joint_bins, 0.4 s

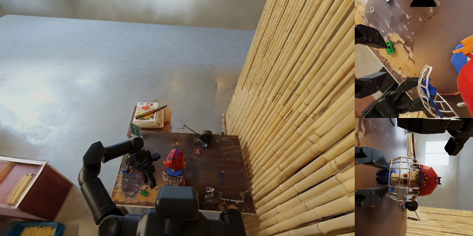R joints 3 -7 71 -83 1 -15 -78, 312 40 63, 99 -11 -9, -11 -99 0, 45. L joints 79 136 65 -94 145 79 34, 301 177 112, -35 -4 -94, -60 -76 25, 59. Camera -99 -3 1261, 66 1 -75, 5 -100 2

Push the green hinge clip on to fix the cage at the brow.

128 128 128 128 128 128 128 0 120 177 69 182 186 127 139 143
